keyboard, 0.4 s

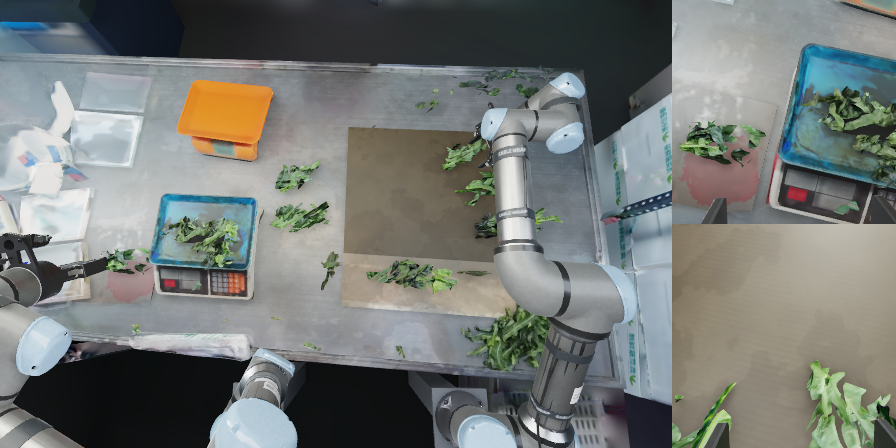R 388 1021 487, -47 87 -16, -20 7 98, 87. L -615 752 107, -6 93 37, 99 0 16, 87. Camera 1137, -5 97 25, 100 5 0

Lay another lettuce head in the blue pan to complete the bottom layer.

R> d92 s37 i2 j5
